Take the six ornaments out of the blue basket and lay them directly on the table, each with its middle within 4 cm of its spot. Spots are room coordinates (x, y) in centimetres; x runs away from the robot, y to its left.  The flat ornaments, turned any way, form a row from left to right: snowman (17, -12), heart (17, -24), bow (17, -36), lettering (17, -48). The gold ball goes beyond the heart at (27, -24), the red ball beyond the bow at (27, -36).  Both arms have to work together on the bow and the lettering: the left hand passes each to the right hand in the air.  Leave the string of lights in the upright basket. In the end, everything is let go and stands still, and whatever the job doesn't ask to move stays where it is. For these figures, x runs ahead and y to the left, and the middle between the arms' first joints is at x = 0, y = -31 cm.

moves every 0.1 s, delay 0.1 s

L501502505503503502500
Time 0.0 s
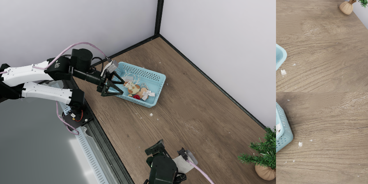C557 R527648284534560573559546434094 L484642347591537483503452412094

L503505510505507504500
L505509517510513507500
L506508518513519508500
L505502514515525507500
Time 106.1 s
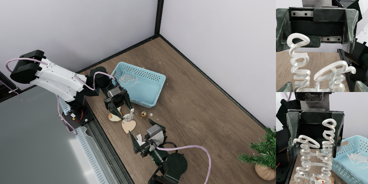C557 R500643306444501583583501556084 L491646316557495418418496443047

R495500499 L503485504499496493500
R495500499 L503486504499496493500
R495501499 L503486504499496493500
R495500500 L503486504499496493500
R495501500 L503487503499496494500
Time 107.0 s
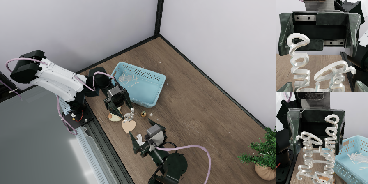C557 R500643306443501582582501557084 L491645317558493419419497442047

R495500500 L501491502500498496500
R496500500 L501491502500498496500
R497500499 L502491502500498496500
L502491502500498496500
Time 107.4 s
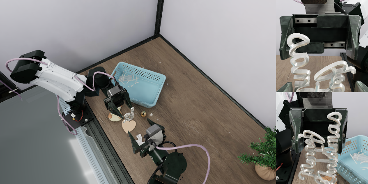C557 R499643306442502582582502558084 L491644317558492419419497442047

L502491502500498496500
L501491502500498496500
L502491502500498496500
L501491502500498496500
L501491502500498496500
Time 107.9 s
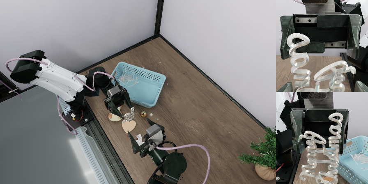C557 R499643306442501581581502558084 L491644317559492419419497441047

L501491502500498496500
L501491502500498496500
L501491502500498496500
L501492502500499496500
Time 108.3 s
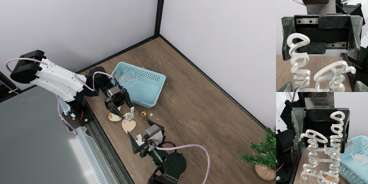C557 R499643306442501581581502558084 L491644317559492420419498441047

L501494501500499497500
L501495500
L501496500
L501496500
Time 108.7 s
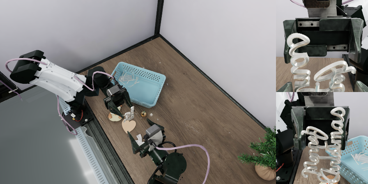C557 R499643306442501581581502558084 L491643317560491420420499440047

L501496500
L500496500
R495504507502499500500 L500498500
R491509513503498500500 L500500500500500500500
R487514520503498500500
R490513523504500500500
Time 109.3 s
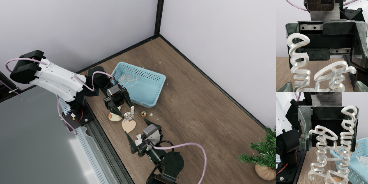C557 R496645307438501578578502562084 L491643317560491420420499440047

R494506522505503500500
R497501520506504499500
R499499517505505499500
R500499515504505499500
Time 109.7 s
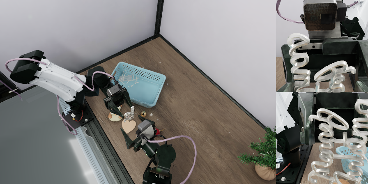C557 R491650312435500576576502565084 L491643317560491420420499440047

R502499513503505500500
R502499513503505500500
R502500513502504500500
R501500513502504500500
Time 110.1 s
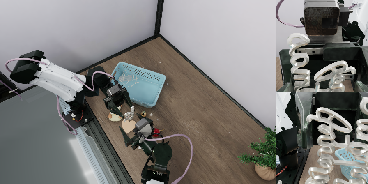C557 R490651315436498577577500564084 L491643317560491420420499440047

R501500513501504500500
R503498512502504500500
R505496510502504499500
R506494509502504499500
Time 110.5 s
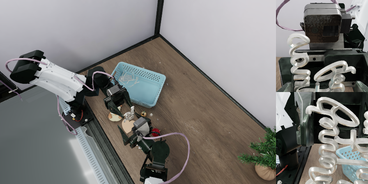C557 R488653316436499577577501564084 L491643317560491420420499440047

R506493508502504499500
R506493508502504499500
R506493508502504499500
R506493507502504499500
R505493507502503499500
R505493507502503499500
R505493507502503499500
R505493507502503499500
R505493507502503499500
R505493507502503499500
R505493507502503499500
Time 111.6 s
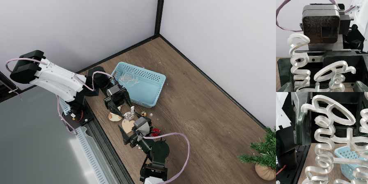C557 R489653317437499577577501563084 L491643317560491420420499440047

R504494506502503500500
R503497504
R502499503
R501499502
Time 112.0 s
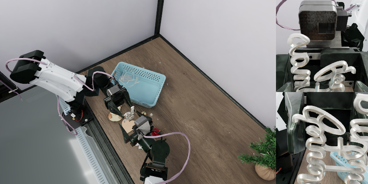C557 R489651318438498579579500562084 L491643317560491420420499440047

R501499502
R501499502
R501499502
R500499502
R500499502
R500498501
R500497501
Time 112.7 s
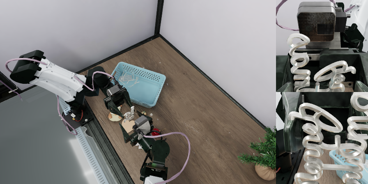C557 R490652318439498579579500561084 L491643317560491420420499440047

R500497501
R500497501
R500497501
R500497501501500499495
R500498501501500499495
R500498501501500499490
R500498501501500500490
R500498501501500500490
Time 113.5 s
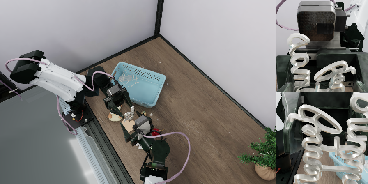C557 R490652318439498579579500561074 L491643317560491420420499440047

R500498501501500500490
R500499500501500499490
R500499500501500499490
R500499500500500500490
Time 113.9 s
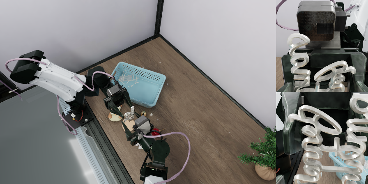C557 R490651318439498579579500561060 L491643317560491420420499440047

R500499500500500500490
R500499500500500500490
R500499500500500500490
R500499500500500499490
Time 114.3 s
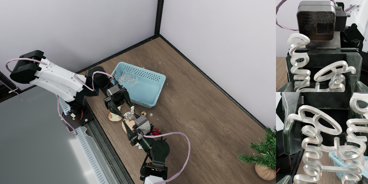C557 R490651318439498579579500561050 L491643317560491420420499440047

R500499500500500500495
R500499500500500500495
R500499500500499500495
R500499500500500500505
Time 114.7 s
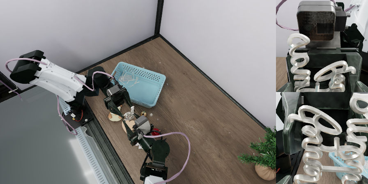C557 R490651318439498579579500561050 L491643317560491420420499440047

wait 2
L500500500500500500524
L500500500500500500524
L500500500500500500518
hold
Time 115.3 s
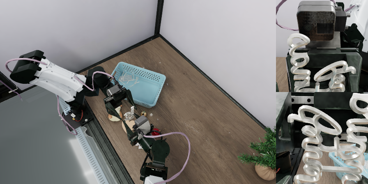C557 R490651318439498579579500561050 L491643317560491420420499440070

hold
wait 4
L493499509
L486499519
R506504492497500497500 L484500532504496504500
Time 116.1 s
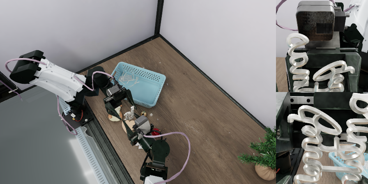C557 R490651318439498579579500561050 L491642318560491421420500440070

R512508484495500495500 L485504540507492509500
R512507485495500495500 L489508526506495510500
R514518482490500491500 L495509521507495512500
R512532480483499489500 L500511520508494514500
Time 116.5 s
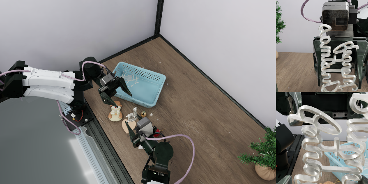C557 R493650316441501581581498559050 L486639330569495428428503431070

R515539476478499486500 L503512522508493514500
R516540473476499484500 L501509522508492512500
R515545471473498484500 L499510511505497509500
R514551469471498485500 L498509505503499506500
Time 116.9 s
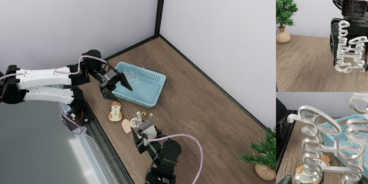C557 R499655311446520581582494556050 L488641336575507434434501425070

R514553467471499485500 L499506502502500503500
R515551465472499485500
R516547465473500484500
R518544466473500484500 L500497502
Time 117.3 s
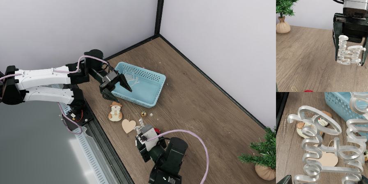C557 R504665304452547574582495557050 L487643337575512435435498424070

R518544466473500484500 L500496501
R519543466473501484500 L500495501
R520542466474501484500 L501495501
R520539467474501484500 L501495501
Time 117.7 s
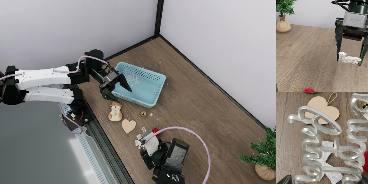C557 R509675296463569562582493557050 L487644337575512435435498424070

R521538468474501484500 L501495501
R521537468475502484500 L500494500
R521536467475502484500 L500494500
R520535467475501484500 L500494501
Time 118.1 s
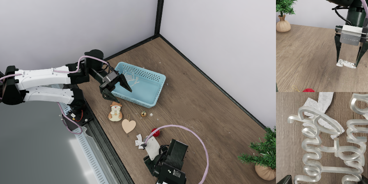C557 R516684289478586545583492556050 L487644337575512435435498424070

R519536467474501484500 L501495501
R518535467475501485500 L501495501
R513527472480501489500 L501495501
R510528475484501492500 L500494500
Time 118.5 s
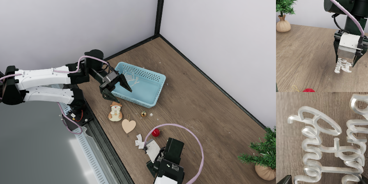C557 R522691283494596528582489556050 L487644337575512435435498424070

R505529477486500495500 L500494500
R502532478486500496500 L500494500
R500530480488500498500 L501495501
R499527484491500499500 L501495501
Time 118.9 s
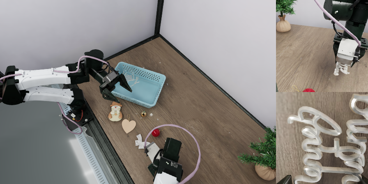C557 R525696279502598518581488557050 L487644337575512435435498424070

R498524487494500500500 L500495500
R497524488495500501500 L500495500
R495524489495500502500 L500496500
R495523489495500502500 L500496500
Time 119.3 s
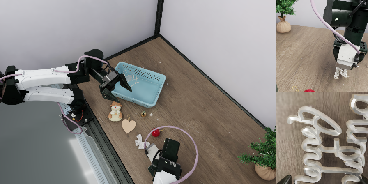C557 R526700278505599516581487557050 L487643337575512435435499424070

R494522489495500503500 L500496500
R494519489495500503500 L500496500
R494517488495500503500 L500497501
R494515488495500503500 L500497501
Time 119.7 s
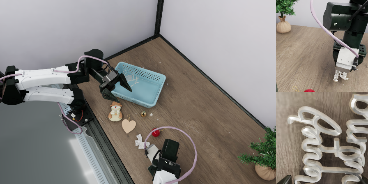C557 R526702279505599516581487557050 L487643337575512435435499424070

R493515487495500503500 L500497500
R493515486495500503500 L500497500
R493515486495500503500 L500497500
R493514486495500503500 L500497500
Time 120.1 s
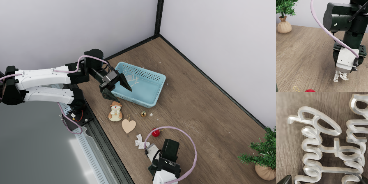C557 R526702279505599516581486557050 L487643337575512435435499424070

R493514486495500503500 L500497500
R493514486495500503500 L500497500
R493514486495500503500 L500498499
R493513487495500503500 L499499499
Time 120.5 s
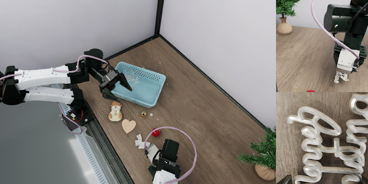C557 R526702279505599516581487557050 L487643337576512436435500424070

R493513487495500503500
R494511488495500503500
R495509491496500503500
R495509491496500503500
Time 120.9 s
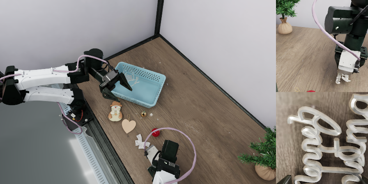C557 R526703278505599515581488557050 L487643337576512436435500424070

R495509491496500503500
R495509491496500503500
R495509491496500503500
R495508492497500502500
R496506493497500502500
R496506493498500502500
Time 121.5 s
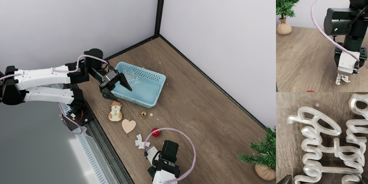C557 R526704277504599514581489557050 L487642337575512435435500424070

R496505494
R496505494
R496505494
R496505494
R496505495
R496504495
R497504495
R497504495498500502522
R497504495498500502522
R497504495498500502516
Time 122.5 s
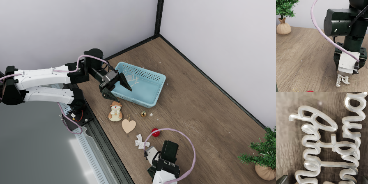C557 R525704277504599513581489557055 L487642337575512435434500424070

R497504495
R497504495
R497504495
R496492495
R496479495
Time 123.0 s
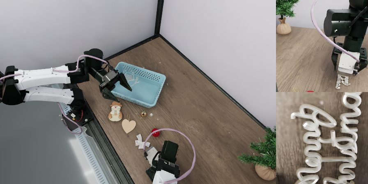C557 R525705276504599512581490557071 L487642337575512435434500424070

R494461493
R493443495
R493441497
R490450493
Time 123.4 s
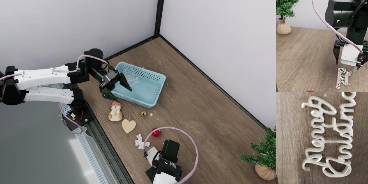C557 R525695275504599513581489558071 L487642337575512435434500424070

R491471490498501502500
R493484491497501502500
R496489495
R497490500
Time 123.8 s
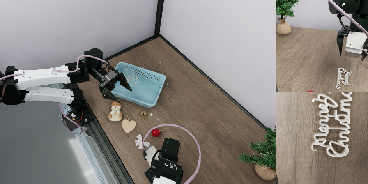C557 R523688273503599511581491558071 L487642337575512435434500424070

R499489503
R499489505503501500500
R499489505503501500500
R500489505503501500500
R500489505503501500500
R500489506503501500500
R500489506504501500500
R500489506504501499500
R500489506504501499500
R500489506504501500500
R500489506503501500500
R500489506503501500500
R500489506503501500500
R500489506503501500500
R500489506504501499500
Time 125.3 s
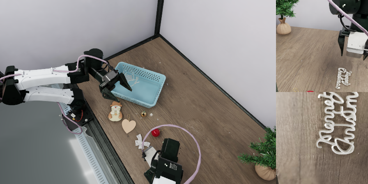C557 R523688272502600509581493558071 L487642337575512435434500424070

R499490505503501500500
R499494502
R499496501
R499496502
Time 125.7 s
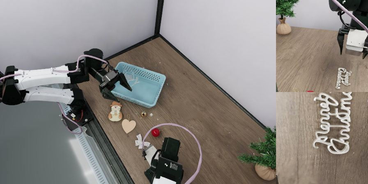C557 R523686273503599511581492558071 L487642337575512435434500424070

R499496502
R499496502
R499497502
R499497502
R499497502
R499497502
R499497502
R499497502
R499497502
R500497501
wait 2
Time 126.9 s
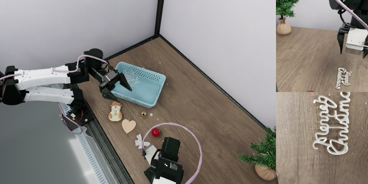C557 R522686273502599512581491557071 L487642337575512435434500424070

done
